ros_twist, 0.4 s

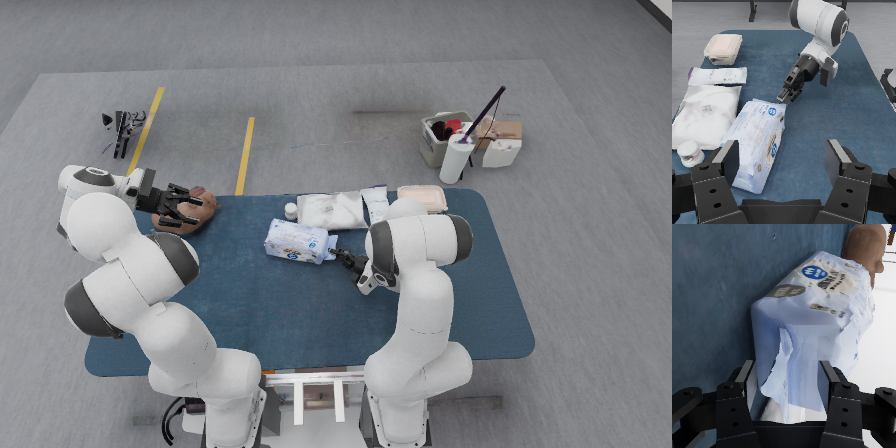R 464 -65 63, 53 76 -36, 9 38 92, 43. L 449 354 368, 3 -87 -50, -100 -4 0, 59. Camera -199 -46 1258, 56 -1 -83, -1 -100 1

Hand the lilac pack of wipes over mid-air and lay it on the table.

right_twist: {linear: {x: 0.015, y: 0.024, z: 0.000}, angular: {x: 0.01, y: -0.01, z: 0.00}}
right_gripper: {position: 0.033}
left_twist: {linear: {x: 0.000, y: 0.000, z: 0.000}, angular: {x: 0.00, y: 0.00, z: 0.00}}
left_gripper: {position: 0.059}
